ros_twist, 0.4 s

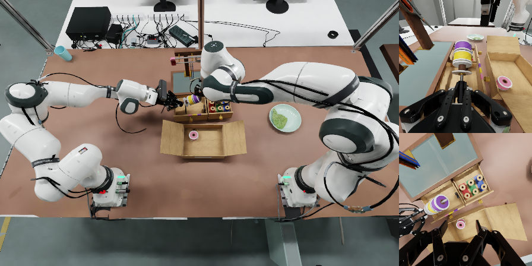R 381 -26 221, -4 2 -100, -40 -91 -1, 78. L 443 136 107, 6 -80 -59, -100 -9 1, 18. Camera -110 8 1027, 37 1 -93, 0 -100 -1

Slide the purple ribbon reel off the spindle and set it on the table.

right_twist: {linear: {x: 0.007, y: 0.043, z: 0.061}, angular: {x: 0.01, y: 0.02, z: -0.71}}
right_gripper: {position: 0.078}
left_twist: {linear: {x: -0.002, y: 0.000, z: 0.009}, angular: {x: -0.18, y: -0.01, z: 0.00}}
left_gripper: {position: 0.000}
